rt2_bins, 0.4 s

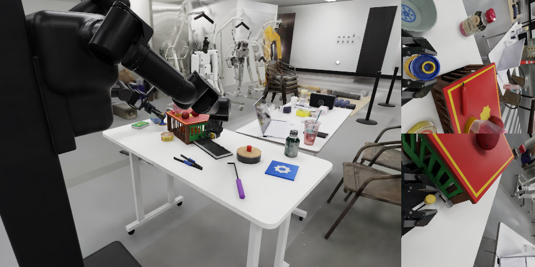R 615 -27 48, 45 51 -73, 60 -78 -18, 38. L 560 355 84, 66 -39 -64, -51 -86 0, 48. Camera -326 -869 542, 66 66 -36, 70 -71 0

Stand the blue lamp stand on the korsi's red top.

0 125 125 135 128 128 128 163 122 127 138 128 128 128 248
